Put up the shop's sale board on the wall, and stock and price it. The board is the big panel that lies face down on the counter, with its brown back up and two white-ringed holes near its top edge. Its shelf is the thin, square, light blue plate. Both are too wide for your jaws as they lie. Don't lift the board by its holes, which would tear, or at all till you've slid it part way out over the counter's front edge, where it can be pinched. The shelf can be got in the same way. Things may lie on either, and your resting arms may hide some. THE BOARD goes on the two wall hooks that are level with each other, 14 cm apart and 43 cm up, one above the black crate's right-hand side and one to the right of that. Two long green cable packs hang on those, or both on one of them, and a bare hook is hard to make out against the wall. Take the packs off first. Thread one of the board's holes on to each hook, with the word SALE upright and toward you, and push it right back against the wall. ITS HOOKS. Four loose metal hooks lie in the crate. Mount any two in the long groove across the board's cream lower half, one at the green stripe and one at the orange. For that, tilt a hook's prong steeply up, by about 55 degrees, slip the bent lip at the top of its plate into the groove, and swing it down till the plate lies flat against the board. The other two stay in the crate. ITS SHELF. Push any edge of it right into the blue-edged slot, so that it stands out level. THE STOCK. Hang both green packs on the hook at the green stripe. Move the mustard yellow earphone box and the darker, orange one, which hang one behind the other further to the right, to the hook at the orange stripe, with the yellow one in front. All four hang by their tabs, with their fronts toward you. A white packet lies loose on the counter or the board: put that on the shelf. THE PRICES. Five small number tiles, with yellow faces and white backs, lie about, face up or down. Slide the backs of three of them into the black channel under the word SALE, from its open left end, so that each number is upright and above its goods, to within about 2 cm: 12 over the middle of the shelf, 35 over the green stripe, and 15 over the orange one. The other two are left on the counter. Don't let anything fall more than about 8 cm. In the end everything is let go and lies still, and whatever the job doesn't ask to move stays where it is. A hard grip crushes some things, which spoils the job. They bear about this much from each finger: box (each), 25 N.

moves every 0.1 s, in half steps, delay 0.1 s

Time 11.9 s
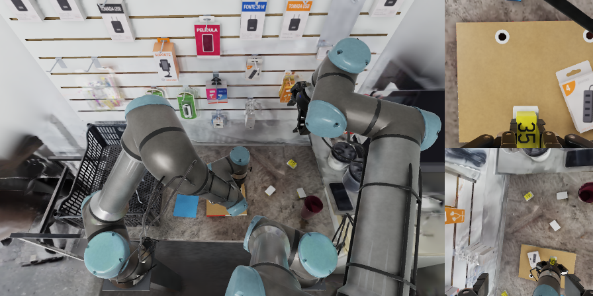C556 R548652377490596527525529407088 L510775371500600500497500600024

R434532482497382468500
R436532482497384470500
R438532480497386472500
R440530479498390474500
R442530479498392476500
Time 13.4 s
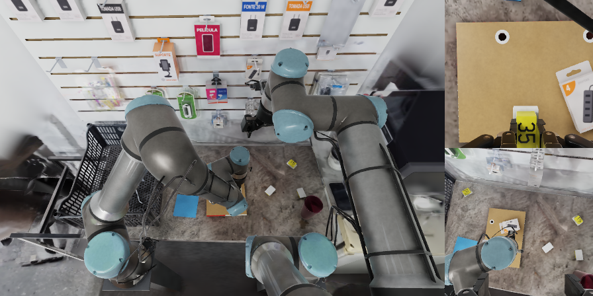C556 R525662369495599513598503518088 L510775371500600500497500600024

R487508492499472494500
R491506495499482496500
R495504497500490498500
hold
hold
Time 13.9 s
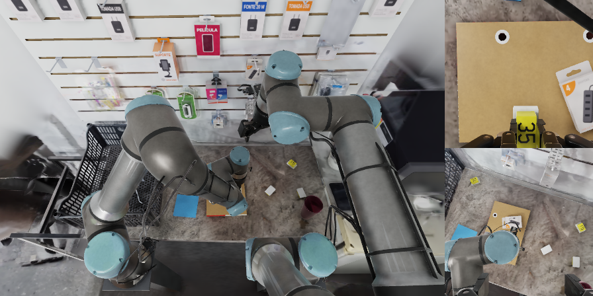C556 R524663368496599512595500531088 L510775371500600500497500600024

hold
hold
L513502506
L547508525
L593516550
L635526571500502500490
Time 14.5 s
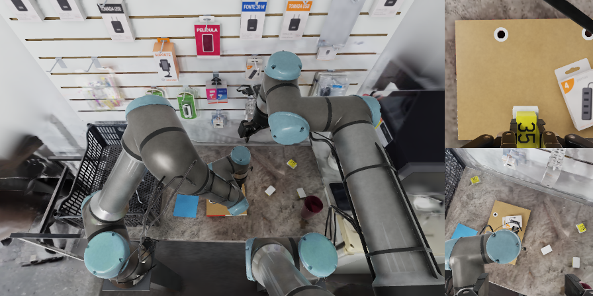C556 R524663368496599512595500532088 L512775372500600500497500600024

L660530586
L660530587
L633526572500504502490
L591520550
L553512530
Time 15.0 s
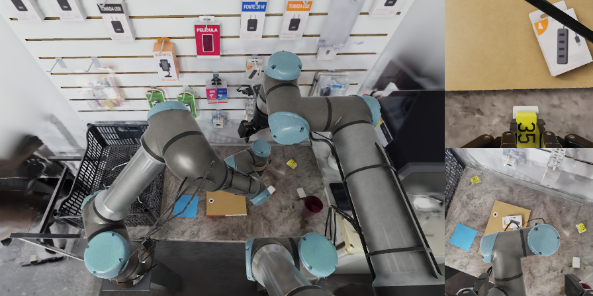C556 R524663368496599512595500532088 L535779384500600500499500600024

L527508516
L513506508
L507504503
L502504502
hold
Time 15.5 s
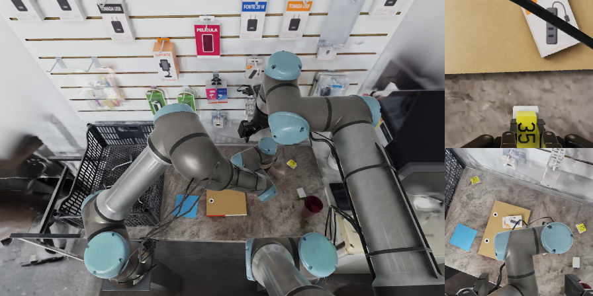C556 R524663368496599512595500532088 L538780387500600500499500600024

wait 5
L500518500
L500552500
L500570498
L500562500
L502544500
